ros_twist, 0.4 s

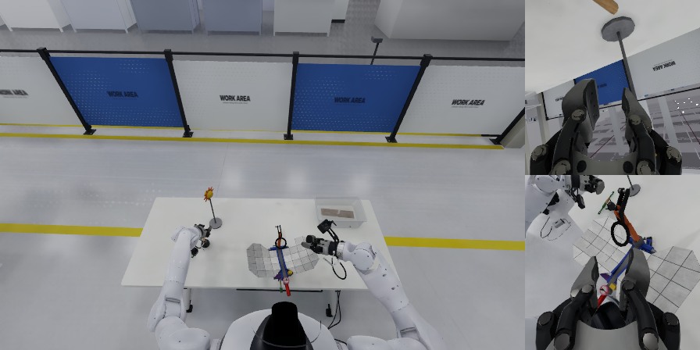R 447 -136 350, 40 84 -36, 71 -53 -46, 36. L 624 371 156, 66 -13 -74, 43 87 23, 28. Camera -101 44 1323, 70 2 -71, 3 -100 0

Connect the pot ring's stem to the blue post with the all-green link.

right_twist: {linear: {x: 0.000, y: 0.000, z: 0.000}, angular: {x: 0.00, y: 0.00, z: 0.00}}
right_gripper: {position: 0.037}
left_twist: {linear: {x: -0.050, y: 0.122, z: -0.105}, angular: {x: -0.32, y: 0.33, z: 0.97}}
left_gripper: {position: 0.028}
